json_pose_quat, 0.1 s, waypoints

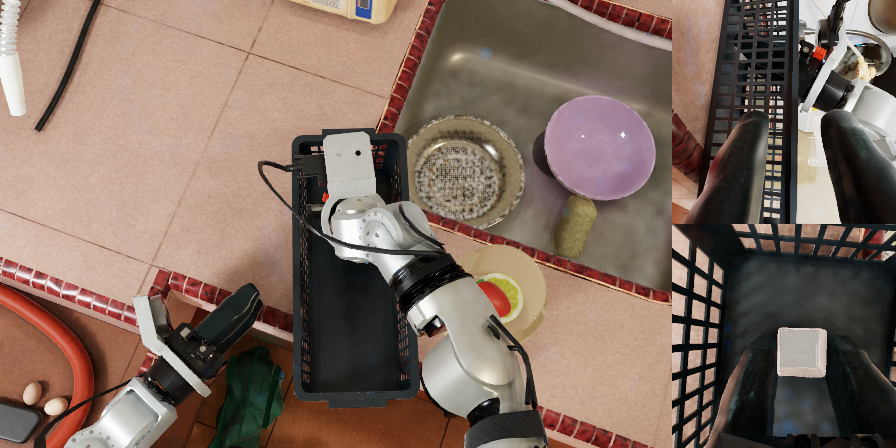R 399 -3 19, 45 6 -89, 13 -99 0, 23. L 275 99 74, 74 -67 -2, 1 -1 100, 28. Camera 76 5 922, 32 1 -95, 2 -100 0
{"right": {"position": [0.399, -0.003, 0.019], "rotation": [0.015, -0.970, -0.064, -0.234], "gripper": 0.023}, "left": {"position": [0.275, 0.099, 0.074], "rotation": [0.643, 0.651, 0.289, 0.282], "gripper": 0.028}}

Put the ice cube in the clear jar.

{"right": {"position": [0.399, -0.003, 0.023], "rotation": [0.014, -0.970, -0.066, -0.236], "gripper": 0.014}, "left": {"position": [0.276, 0.099, 0.074], "rotation": [0.640, 0.653, 0.286, 0.286]}}
